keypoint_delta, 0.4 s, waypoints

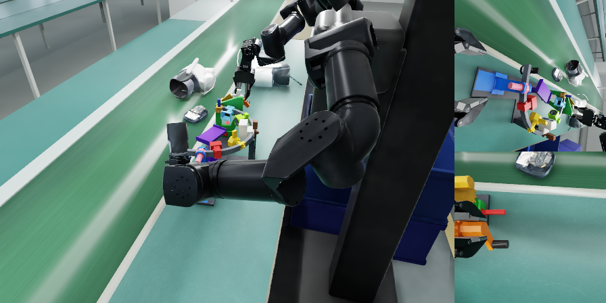R 61 624 1298, -9 100 2, 98 10 -15, 22. L -117 587 744, -4 55 83, 100 -3 8, 64. Camera 788, 0 57 82, 100 0 0

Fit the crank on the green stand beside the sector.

R500501489512502496490500500 L500500500495500499504499500
